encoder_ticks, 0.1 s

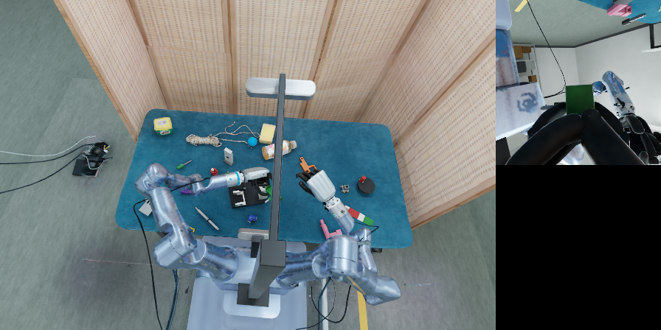R joints -11 -108 70 -85 -4 -64 219, 333 -145 296, 16 84 -52, 35 45 82, 26, tips -30 99 110, -51 119 133, -52 87 95, -55 85 65, -70 83 53. L joints -59 -83 -10 -85 103 44 -51, 309 -44 211, -69 -69 -21, 68 -72 13, 28, tips 21 100 115, 44 118 138, 38 76 82, 48 74 63, 62 70 51. Camera -155 32 1297, 47 2 -88, 8 -100 2
1922,814,2844,1081,1998,1314,4534,26,-30,99,110,-51,119,133,-52,87,95,-55,85,65,-70,83,53,1377,1105,1934,1083,3222,2544,1462,28,21,100,115,44,118,138,38,76,82,48,74,63,62,70,51

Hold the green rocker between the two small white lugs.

1993,778,2824,1084,2002,1323,4546,31,-30,99,110,-51,118,133,-52,87,95,-55,85,65,-70,83,53,1365,1158,1973,1152,3299,2652,1277,0,21,100,115,44,118,138,38,76,82,48,74,63,62,70,51
